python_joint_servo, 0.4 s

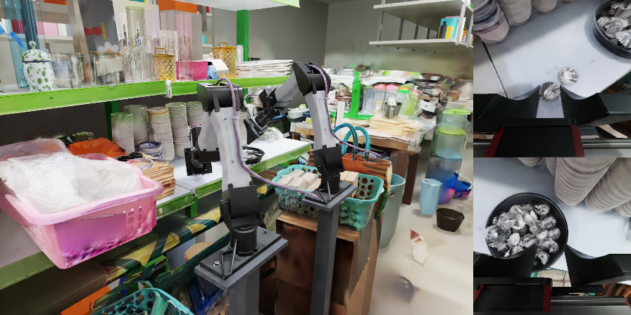R joints -27 113 81 -15 -27 -32, 472 -397 85, 73 14 -67, 24 -97 7, 62. L joints -30 121 59 38 2 1, 458 -38 24, 77 -48 -41, -53 -85 0, 43. Camera -403 723 434, 62 -72 -29, -76 -65 0
right.servo_j([-0.463, 1.977, 1.406, -0.270, -0.467, -0.554])
right.gripper.move(0.062)
left.servo_j([-0.520, 2.113, 1.026, 0.661, 0.036, 0.012])
left.gripper.move(0.043)

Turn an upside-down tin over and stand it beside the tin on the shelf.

right.servo_j([-0.462, 1.979, 1.401, -0.273, -0.479, -0.552])
left.servo_j([-0.517, 2.143, 1.049, 0.673, 0.012, -0.002])
left.gripper.move(0.037)
